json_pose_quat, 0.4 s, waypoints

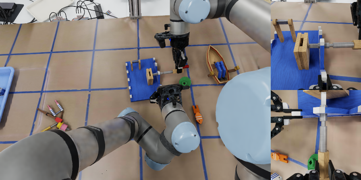R 606 -188 69, -50 -8 -86, 86 10 -51, 18. L 521 -105 46, 78 9 -61, 12 -99 0, 10. Camera 226 -16 698, 41 4 -91, -2 -100 -5
{"right": {"position": [0.606, -0.188, 0.069], "rotation": [0.166, -0.640, -0.722, 0.203], "gripper": 0.018}, "left": {"position": [0.521, -0.105, 0.046], "rotation": [0.027, -0.897, -0.052, -0.438], "gripper": 0.010}}

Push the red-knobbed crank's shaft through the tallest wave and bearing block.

{"right": {"position": [0.603, -0.169, 0.068], "rotation": [0.167, -0.640, -0.722, 0.203], "gripper": 0.000}, "left": {"position": [0.520, -0.105, 0.046], "rotation": [0.027, -0.897, -0.052, -0.437], "gripper": 0.000}}
